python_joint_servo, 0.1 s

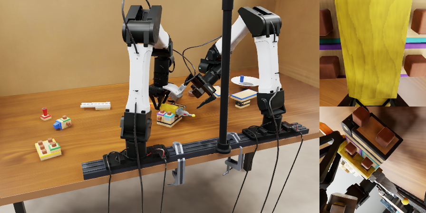R joints 12 106 59 -48 -57 33, 251 -47 85, -23 81 -53, -50 -57 -65, 95. L joints -32 105 71 -57 -4 107, 275 82 60, 2 5 -100, -63 77 3, 30. Camera -722 420 517, 87 -30 -40, -33 -95 -1
right.servo_j([0.206, 1.845, 1.025, -0.832, -0.995, 0.570])
right.gripper.move(0.095)
left.servo_j([-0.560, 1.837, 1.244, -0.989, -0.064, 1.867])
left.gripper.move(0.030)

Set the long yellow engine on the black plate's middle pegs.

right.gripper.move(0.096)
left.servo_j([-0.561, 1.814, 1.237, -0.999, -0.061, 1.866])
left.gripper.move(0.000)
